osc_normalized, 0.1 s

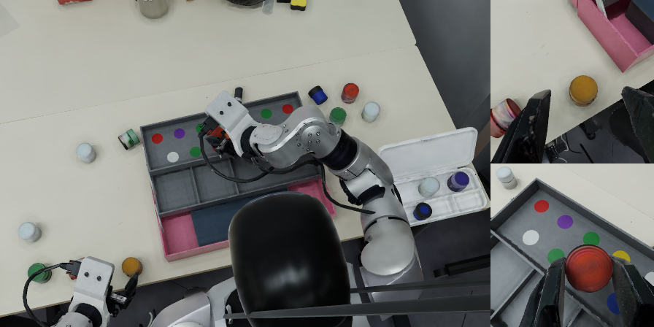R 332 44 141, 57 51 -65, 66 -75 -1, 32. L 129 256 84, 66 -38 -64, -49 -87 0, 57. Camera -66 72 950, 37 -8 -92, -20 -98 0

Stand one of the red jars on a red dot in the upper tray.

[0.003, -0.002, 0.004, 0.002, 0.001, -0.005, 0.47, 0.000, 0.000, 0.000, 0.000, 0.000, 0.000, -0.35]
